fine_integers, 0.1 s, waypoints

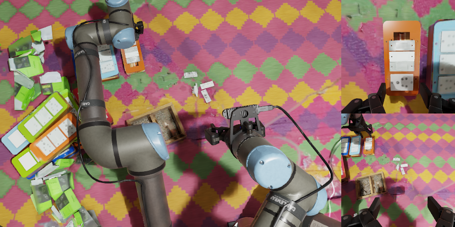R 379 -152 432, 49 0 -87, 0 -100 0, 87. L 864 109 92, -1 0 -100, -6 100 0, 66. Camera 228 41 1315, 23 -4 -97, -16 -99 0
37914,-15243,43174,30393,-32,7923,8741,86391,10939,9211,934,-31343,-58,6574

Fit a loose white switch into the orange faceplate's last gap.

37915,-15242,43178,30393,-32,7923,8745,86318,10940,9570,925,-31381,-61,6603
